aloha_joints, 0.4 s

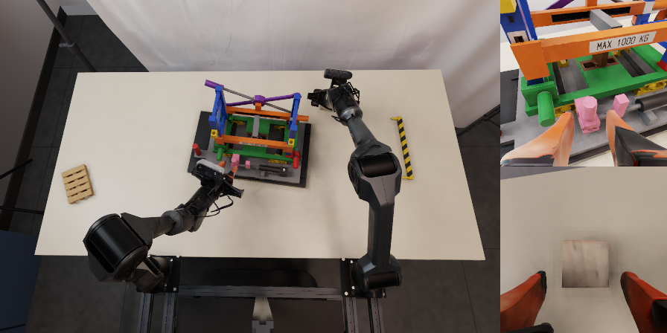R joints 10 135 -107 -13 40 30, 566 -243 63, 48 -10 -87, -20 -98 1, 77. L joints -34 98 -21 -19 -43 3, 304 94 107, 79 -39 -47, -43 -90 3, 28. Camera 2 -3 980, 33 3 -94, 2 -100 -3
[-0.602, 1.709, -0.375, -0.339, -0.742, 0.060, 0.28, 0.182, 2.360, -1.859, -0.226, 0.692, 0.522, 0.77]

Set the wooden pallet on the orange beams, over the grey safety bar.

[-0.376, 1.578, -0.254, -0.186, -0.676, -0.010, 0.85, 0.182, 2.360, -1.859, -0.226, 0.692, 0.522, 0.77]
